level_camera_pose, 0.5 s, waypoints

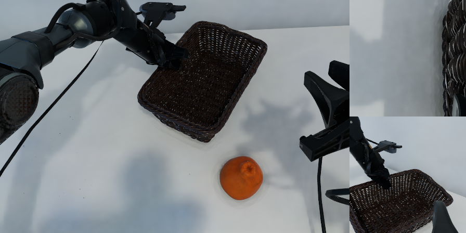R 168 285 216, -37 28 89, 90 -12 42, 26. L -24 532 458, 48 85 21, 81 -34 -47, 13. Camera 611, -3 86 51, 100 4 0
R542571304463528589590488542026 L494633365548585521581466453013

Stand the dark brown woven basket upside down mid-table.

R542571304463528589590488541026 L494621358555583508583447481000
